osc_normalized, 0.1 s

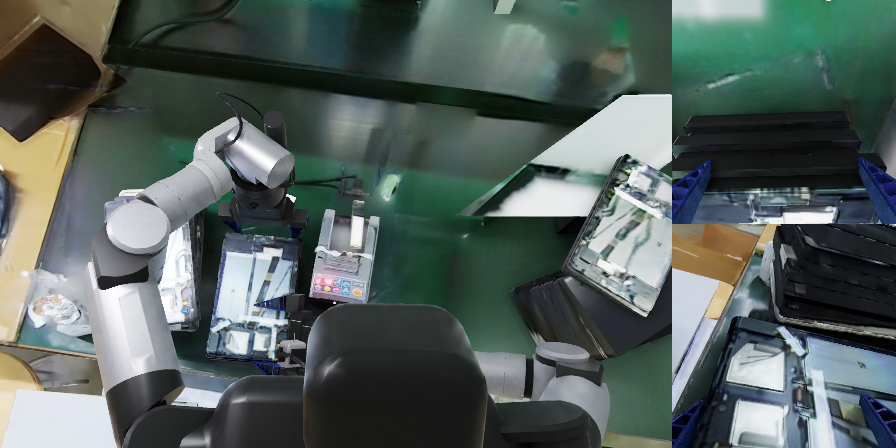R 202 176 89, 18 94 -29, 95 -8 31, 103. L 404 165 78, -15 1 -99, -9 -100 0, 103. Camera 45 24 1242, 31 0 -95, 1 -100 0

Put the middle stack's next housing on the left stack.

[0.000, -0.003, 0.034, 0.003, 0.002, 0.005, -1.00, 0.002, 0.000, 0.031, 0.000, 0.000, 0.000, -1.00]
